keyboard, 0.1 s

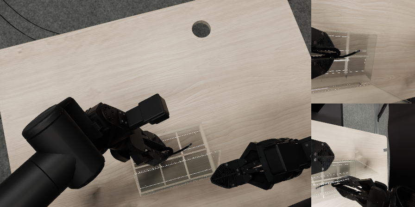R 123 791 72, -72 67 -20, -26 0 97, 0. L 11 907 136, 55 83 -8, 26 -26 -93, 22. Camera 956, 0 96 27, 100 0 0

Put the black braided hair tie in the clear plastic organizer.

L> f3 x13
